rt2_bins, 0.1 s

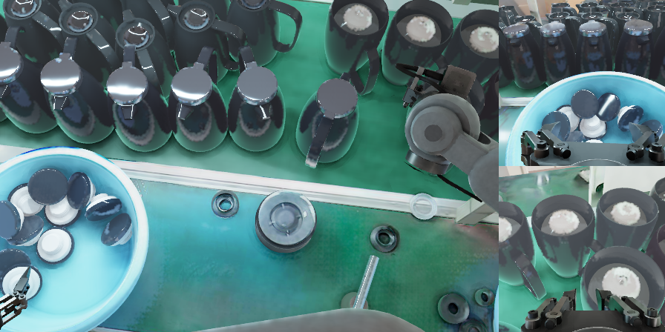R 524 -438 220, 56 -32 -76, -49 -87 0, 27. L 304 350 231, 80 -18 -57, -25 -97 -4, 89. Camera 109 -38 1087, 34 -5 -94, -14 -99 0

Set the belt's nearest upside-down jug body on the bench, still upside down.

0 133 124 121 128 130 127 179 128 128 128 128 128 128 0
